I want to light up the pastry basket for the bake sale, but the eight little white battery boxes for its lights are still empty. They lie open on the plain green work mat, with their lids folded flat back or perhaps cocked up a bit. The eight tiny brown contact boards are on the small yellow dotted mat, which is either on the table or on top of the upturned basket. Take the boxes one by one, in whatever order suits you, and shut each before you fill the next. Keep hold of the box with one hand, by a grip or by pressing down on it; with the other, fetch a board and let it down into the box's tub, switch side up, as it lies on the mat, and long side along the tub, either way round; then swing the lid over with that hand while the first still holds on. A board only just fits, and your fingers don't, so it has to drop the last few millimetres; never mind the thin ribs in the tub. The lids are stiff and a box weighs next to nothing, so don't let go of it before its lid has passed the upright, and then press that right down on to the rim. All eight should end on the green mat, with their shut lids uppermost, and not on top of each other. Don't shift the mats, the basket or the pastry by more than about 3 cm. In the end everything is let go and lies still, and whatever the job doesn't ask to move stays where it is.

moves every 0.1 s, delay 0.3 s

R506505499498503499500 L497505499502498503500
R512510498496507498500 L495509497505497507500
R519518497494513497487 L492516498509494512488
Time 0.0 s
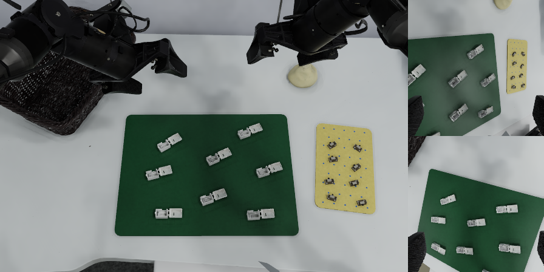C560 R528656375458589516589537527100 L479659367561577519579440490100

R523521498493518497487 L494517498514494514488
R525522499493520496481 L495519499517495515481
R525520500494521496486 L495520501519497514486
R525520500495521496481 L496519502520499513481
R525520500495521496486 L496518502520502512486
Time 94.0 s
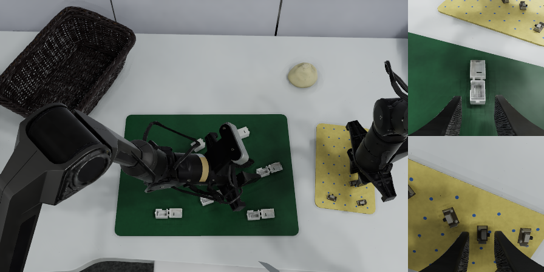C560 R576712345500600499528499404022 L523710349577558528534499406029

hold
R500506499 L503504502
R500512499 L506509503
R499515499499500500500 L507511502
R499517499 L506511501
R499514499 L504508501
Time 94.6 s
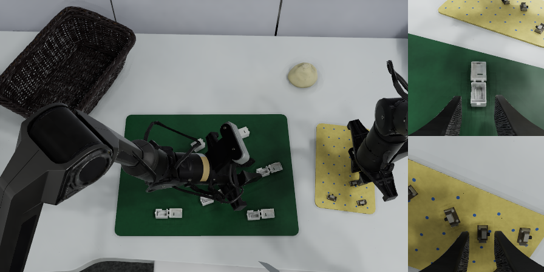C560 R576712345500600500528500404022 L523710349577557528534499406029

R499511499 L503505501
R500508499 L502502501
R500506499
R500505499
R500505499
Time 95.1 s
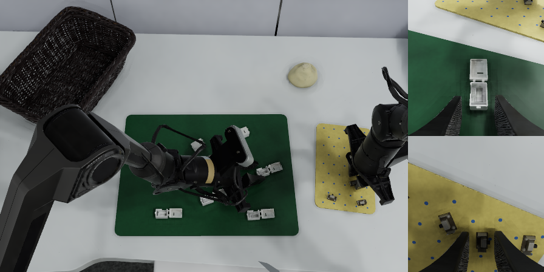C560 R576716345500600500528500404022 L525714350577557528534499406029

R500505499
R500505498
R500504499499500499485
R500502500499499499485
R500496500500499499494
R501492499
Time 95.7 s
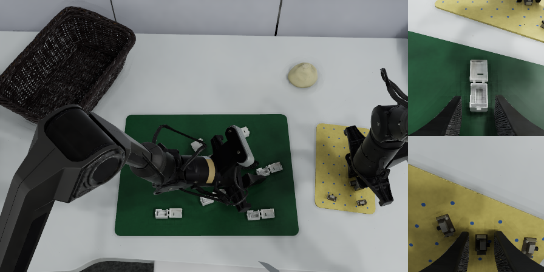C560 R576717345500600499528499404018 L526714350577557528534499406029

R490488502 L500501500499500500482
R479484504502499500500 L500501500499500500482
R469482507503499501500 L500500500500500500490
R464482509503499501500
R462483509
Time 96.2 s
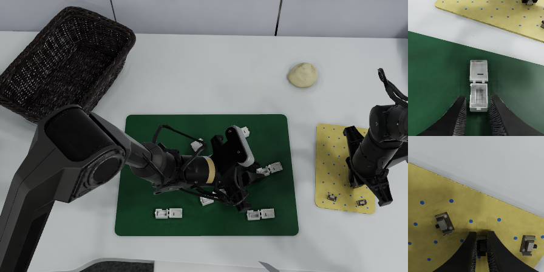C560 R574716344500600498528498404009 L526714350577557528534499406018

R460484509501499501500
R460485508 L499500499500500501506
R460487508500499501500 L499501499
R460490506 L500501499
R460492505499499501500 L499501499
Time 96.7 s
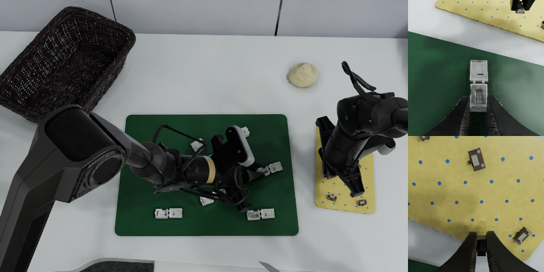C560 R560711348500600501531501405009 L526714350577557528534499406015

R460493505 L499500500
R463493504498500501500
R472495503
R477497501
R479498501
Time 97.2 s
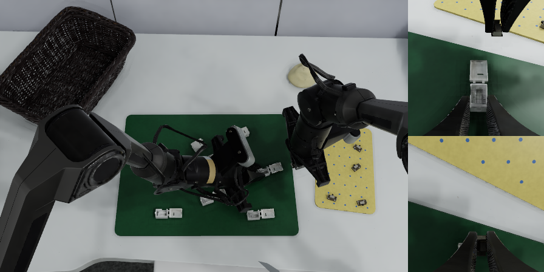C560 R544708351499600501534501406009 L526714350577557528534499406015

R480499501499500501500
R485498500
R490501499
R493504498
R493505498
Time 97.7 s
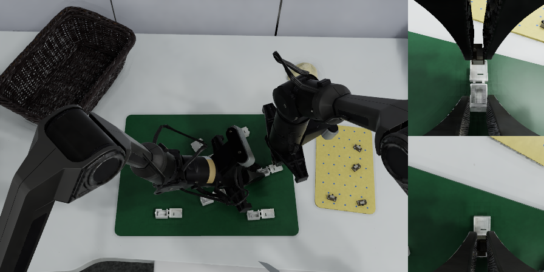C560 R535708353499600500534501406009 L526714350577558528534499406015

R493504498
R493505498
R494506498
R495506497
R496504497
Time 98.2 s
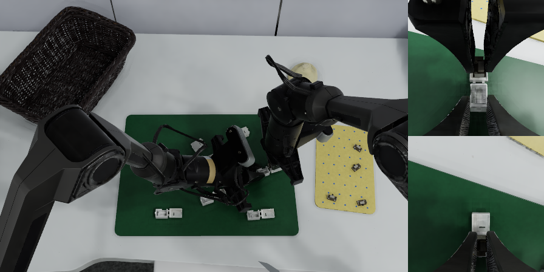C560 R534710352500600499534499406009 L526714350577558528534500406015

R496501498
R497500499
R497499499
R497499499
R497499498
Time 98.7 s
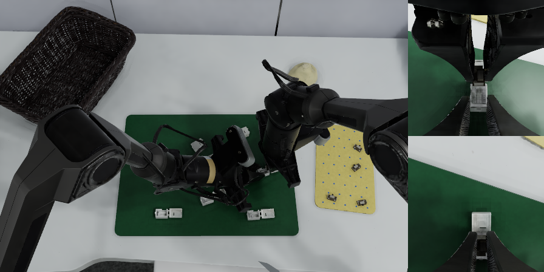C560 R533712351499600499534500406009 L526714350577558528534500406015

R497499499
R498499499
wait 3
R499500501
R498500501
R496501500
R494502499
R493502499
R492503500
R494502501
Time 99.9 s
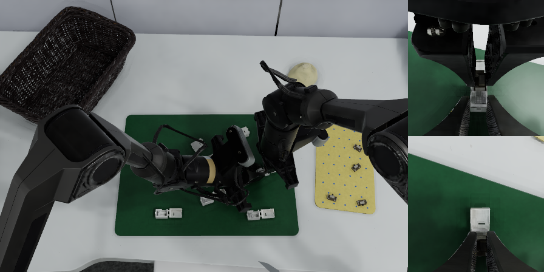C560 R532712351499600499534499406010 L526714350577558528534500406015

R496501502
R498500502
R499500503
R499500502
hold
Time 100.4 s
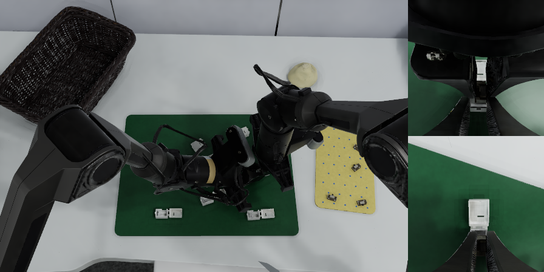C560 R530713350499600499534499406010 L526714350577558528534500406015

hold
hold
R500500500500500500518
R500500500500500500518
R508503503500500499510
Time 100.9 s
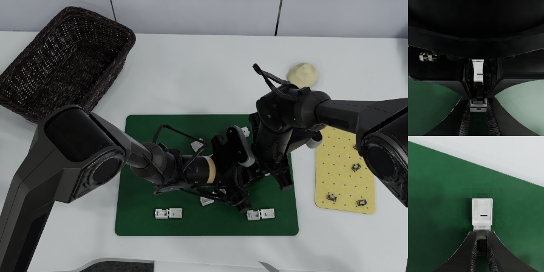C560 R529713350499600499534500406010 L526714350577558528534500406015

R516506506
R519508507
R521508506501499499500
R517507502
R514506501
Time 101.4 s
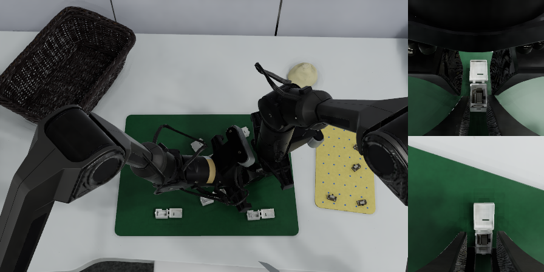C560 R531714352498600499532500405026 L526714350577558528534500406015

R510504500
R508503499
R506502498500498498488
R506502498500498498488
R505496499500498499494
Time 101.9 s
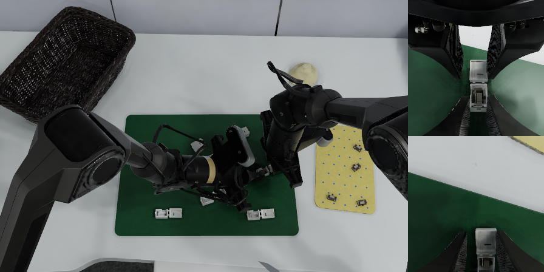C560 R535716353498600500532501405026 L526714350577558528534500406015

R505490500
R504486499
R502482500
R499480499
R497480498
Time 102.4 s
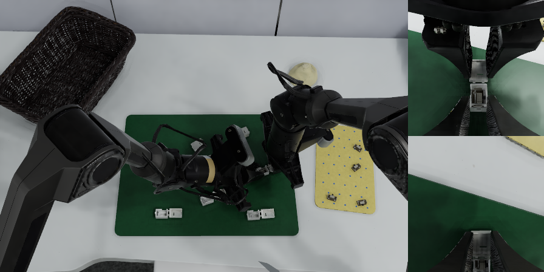C560 R535715353498600500533501406016 L525714350577558528535499406015

R493481498
R490483497
R492487498
R496490499
R503496502501500500512
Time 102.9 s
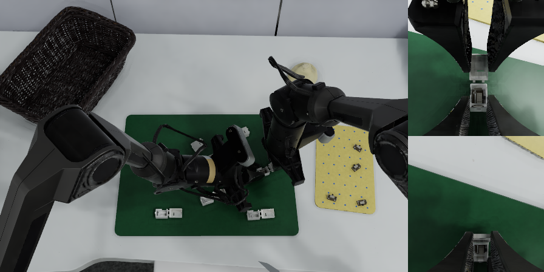C560 R534711352499600500534500406016 L526714350577558528534499406015

R507500504501500500512
R509502504501500500506
R510503504
R510505503
R508504501
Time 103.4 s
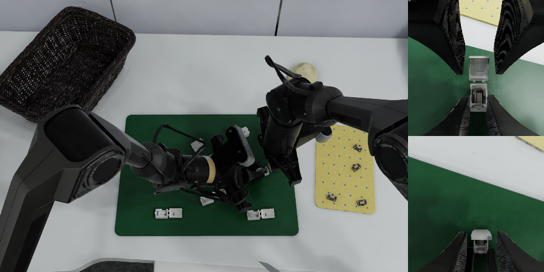C560 R533710352499600500533500406027 L526714350577558528535500406015

R508505501
R509506500
R509507501
R507506500
R505504499
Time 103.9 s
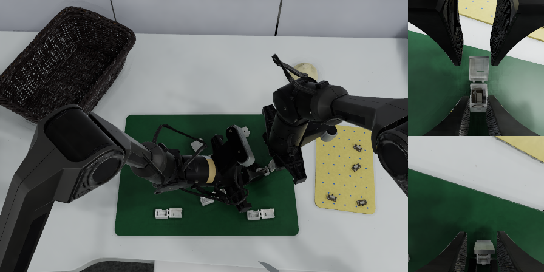C560 R536711353498600501533501405027 L526714350577558528535500406015

R504503498
R504502498
R504502498
R504502498
R503501498
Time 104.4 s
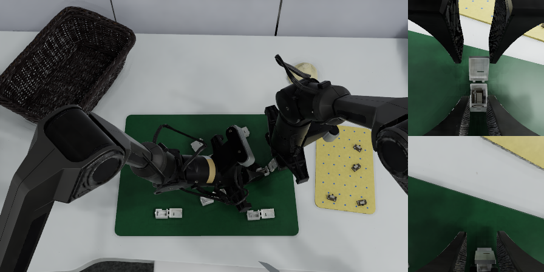C560 R537712354498600501533501406027 L526714350577558528535500406015

R502501499
hold
hold
hold
hold
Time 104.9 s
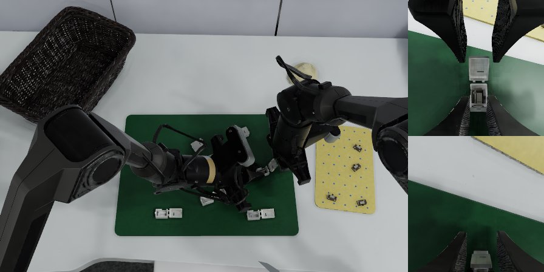C560 R538712353499600500533500406027 L526714350577558528535500406015

R500500500500500500479
R500500500500500500479
R494500498500499499491
R488500497
R484498496
R481495496
R481496495
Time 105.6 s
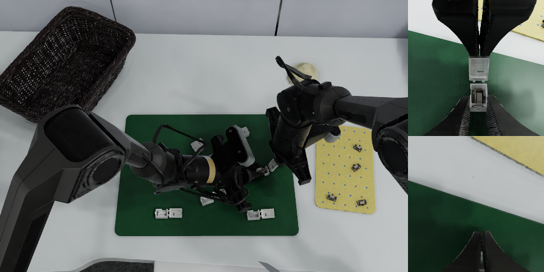C560 R538712353499600500534500406002 L526714350577558528535500406015

R482497494
R487498496
R490502498
R492505498
R494504499
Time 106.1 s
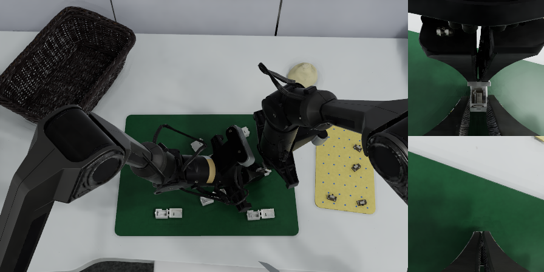C560 R532712352499600501535501406002 L526714350577558528535500406015

R494503499
R495503498
R495503498
R495503498
R495503498
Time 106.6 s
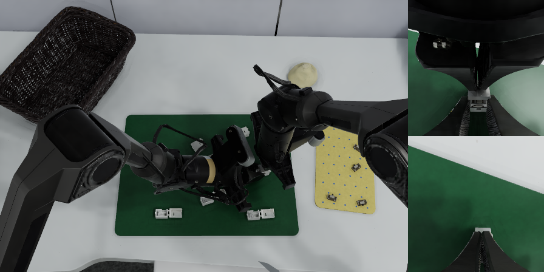C560 R531713351500600501535501406002 L526714350577558528535500406015

R495505498 L500500500500500499515
R496507498499500501505 L500500500500500500515
R496508498499500501505 L499498500500500499509
R498507499 L496497499
R498506499 L494496498
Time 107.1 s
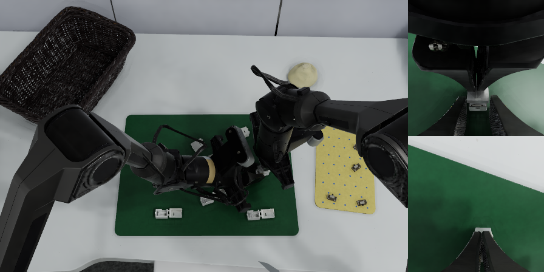C560 R530713351501600501535500406002 L526714350577558528534499406024

R498506499 L492495498
R498506499 L494494500
R498506499 L496494502
R498506499 L498495502
R498506499 L498496502
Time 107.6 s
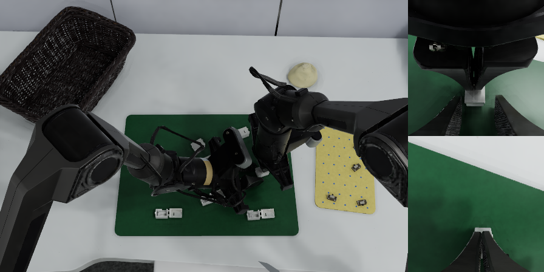C560 R530714351501600501535500406002 L524714349577558527535498406029

R498506499 L498496502
R498506499 L498496502
R498506499 L499497501
R498506499
R498506499
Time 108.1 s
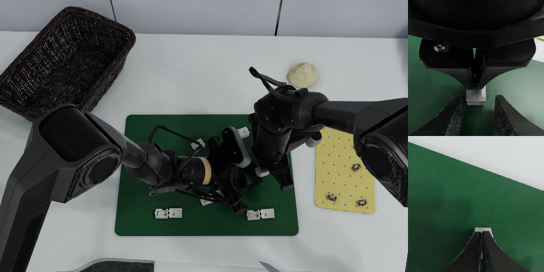C560 R530714351501600501535500406002 L524713349577557527534499406029

R498506499
R498506499
R498506499
R499506499
R499499499 L496498498
R498493499 L493495497
R501489499 L488492495501500499500
R504485500 L485491493
R516484502500500500500 L484491492
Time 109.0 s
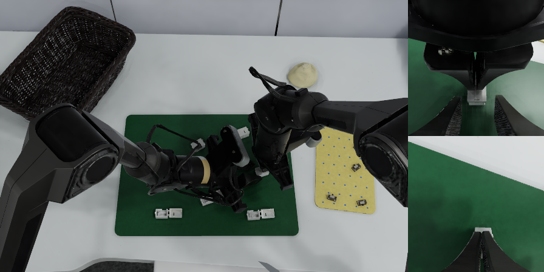C560 R530714351501600501535500406002 L523712349577557528535499406029

R527484505500498500500 L483491492502500498500
R536486506500496501521 L482492492
R542489504500495500521 L482493491
R542490503500494500510 L482494492
R540491503501494500500 L482494492
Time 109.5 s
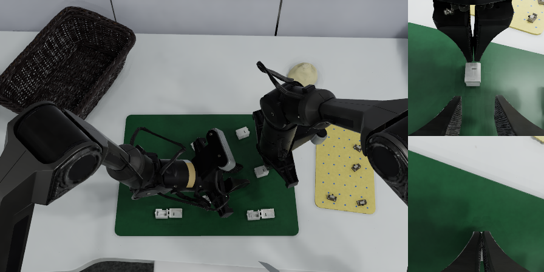C560 R533712352501600500536500407007 L516709345577557528534500406029

R540491505501493501500 L481496492
R540492505502493501500 L481497492501498499500
R540492505502493501500 L481498492
R539492505502494501500 L481498492501497499500
R539493505502494501500 L481499492500497499500
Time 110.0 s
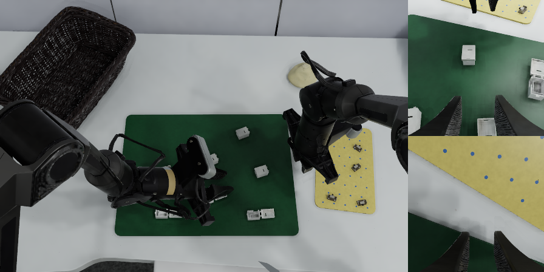C560 R548711352502600497543496410022 L509707341578556528534500406029

R538494505503494501500 L482500493500497499500
R527494503503495501500 L488500496
R523494503503496501500 L490500498
R522494503502496501500 L491500498500498499500
R522494503502497500500 L491501498
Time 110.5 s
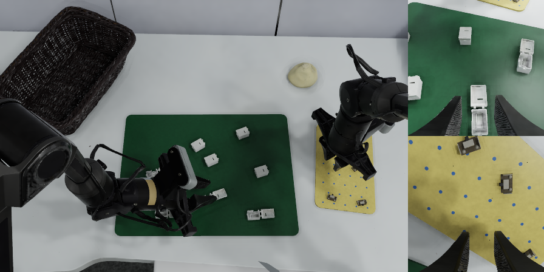C560 R565711353502600497552496414022 L500708336577557529535500406029

R519494503502497500500 L492501499
R516495503 L494501500500498500500
R514496502 L496502500
R512496502 L496502499
R512497501501499500500 L496502500
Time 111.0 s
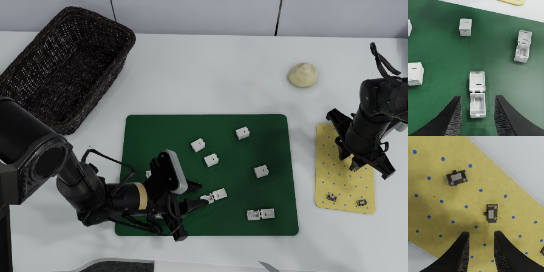C560 R573712353501600497556497417022 L496708334577557529536499407029

R511498501 L496503500499498500500
R512499501 L496504500
R509498501 L497504501
R506497501 L498503501
R504497501 L498503502
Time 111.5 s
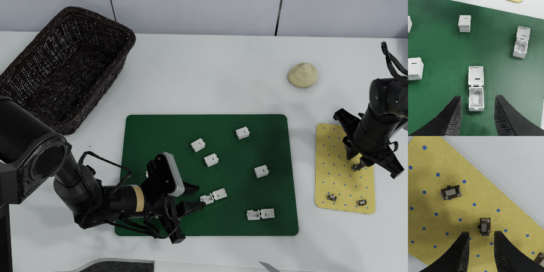C560 R576712354501600497557497418022 L495708333577557529536499407029

R504497501 L499503501
R504497501 L499503501
R503497501 L499503501
R501497501 L499503500
R500497501 L499502500
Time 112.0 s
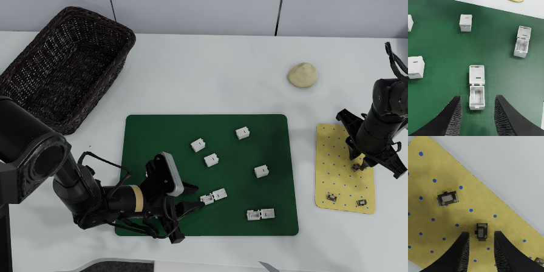C560 R578712354501600497557497418022 L495708333577557530537499407029

R500497500
R500497500
R500498500
hold
hold
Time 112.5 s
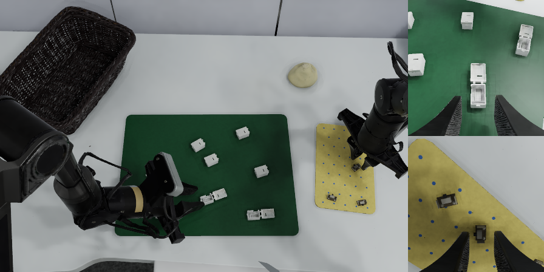C560 R578712354502600497557497418022 L494709333576557530538499407029

hold
R500506500 L503505500
R500512501500499501500 L506510501
R500515501 L507512501
R500517500 L509509503
R500515499 L509505505
R500512499 L509502505
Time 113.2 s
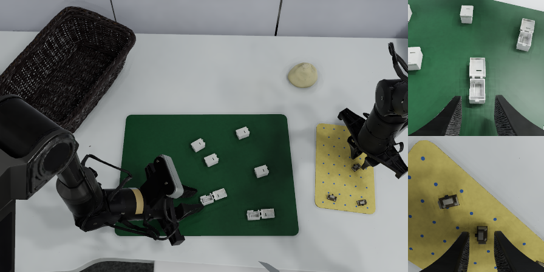C560 R578713355501600499558499418022 L494712333575558530538498408029

R500509499 L508499504
R500507498 L507498503
R500506498 L506497503
R500505498 L505497503
R500505498 L505497503
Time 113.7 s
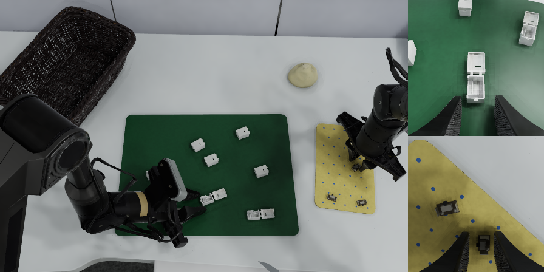C560 R578716355501600499558499419022 L495715333575559530538498408029

R500505498 L505497503
R500504498499500500486 L505497503
R500503499499500500486 L503499501
R500497500500500500493 L501499501
R500492500
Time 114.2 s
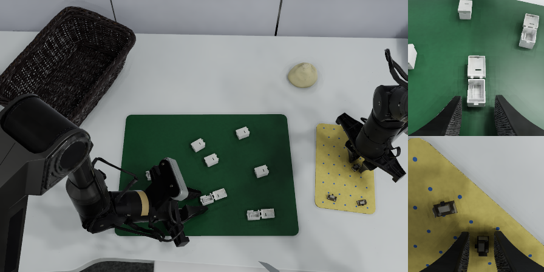C560 R578717354501600499558498419018 L496715334576558530538498408029

R488489497 L500500500500500500482
R476485496 L500500500500500500482
R464485493500501501500 L500499500500496500490
R459486490 L500497500500492500500
R458488488499503501500 L499499499500489500500
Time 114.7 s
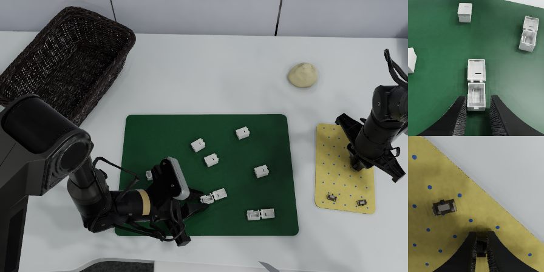C560 R577716354501600499558499419010 L497714334576557530538499407018

R458488488499504500500 L497501498500487500500
R458489488499504500500 L496501498500491500506
R457489489499504500500 L496501498499495501500
R457488491500503500500 L495502498
R457488492501503500500 L496503496
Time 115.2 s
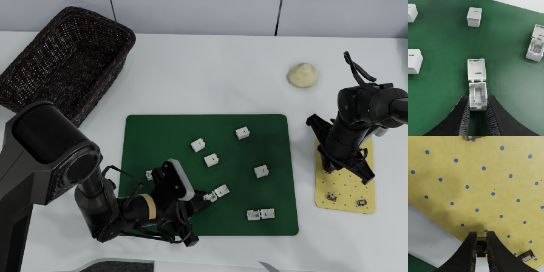C560 R562713351500600498558498419009 L498714334573556538547499412015

R457489492501503500500 L496503496
R457490491501503500500 L496503496
R457491491500503500500 L496502496
R458493490500503500500 L497501497
R458494490500503499500
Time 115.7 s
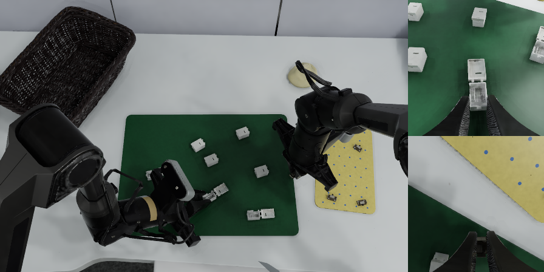C560 R543710347500600497555498417009 L498714335571556541550499414015

R458494489500503500500
R458494489500503500500
R458494490500503500500
R458495490500503500500
R461496490501503500500
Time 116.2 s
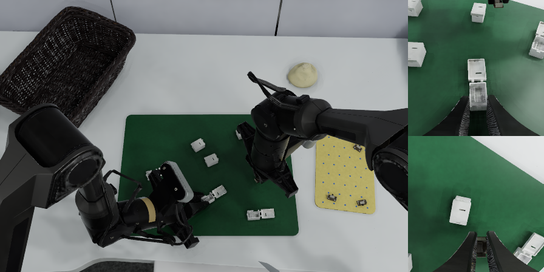C560 R527708343499600498554499416009 L497714334571557541550499414015

R472497491
R477498493
R481498495
R482498495
R486498496
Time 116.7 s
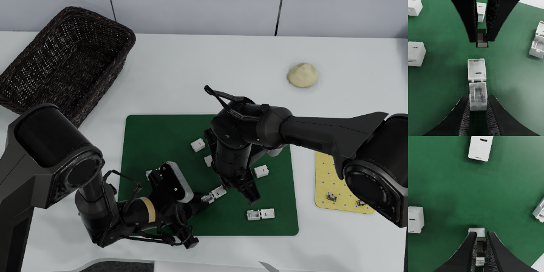C560 R510708340498600499551500414009 L497714334571558541550499414015

R491502496
R495504497
R497505497
R497504498
R496505498
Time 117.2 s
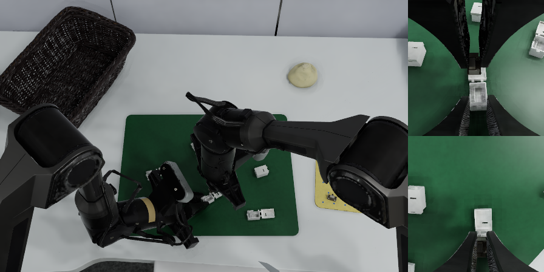C560 R504709338499600499551500414009 L497714334571558541550499414015

R497506497
R498506497
R499504498
R499501499
hold
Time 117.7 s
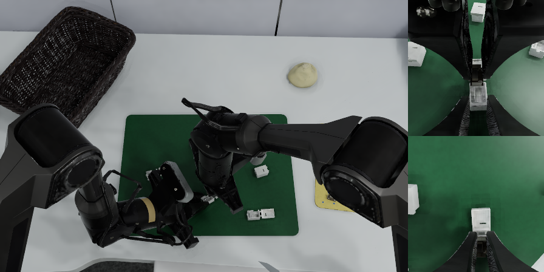C560 R503711337499600498550499414009 L497714334571558541550499414015

hold
hold
R500499498500497500500
R501499498500494500500
R501499499500495500500
R500499499500496500500
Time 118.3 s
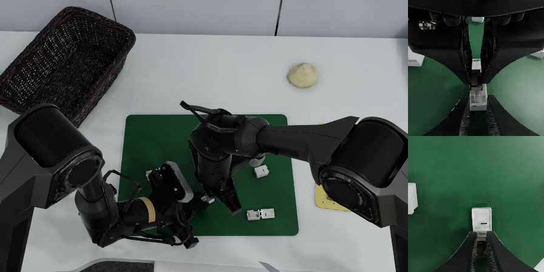C560 R503712337499600499550500414009 L497714334571558541550499414015

R497500499
R495501498
R494502497
R493502498
R494501500
